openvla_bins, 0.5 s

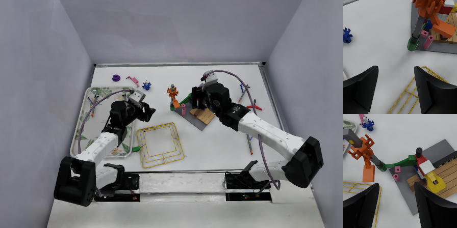R 115 -80 874, -39 -51 76, 92 -28 28, 57. L -111 -36 933, 60 -55 59, 80 47 -37, 59. Camera 959, 0 -50 -87

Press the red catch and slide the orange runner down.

179 139 142 154 108 112 228 155 117 142 146 160 156 142
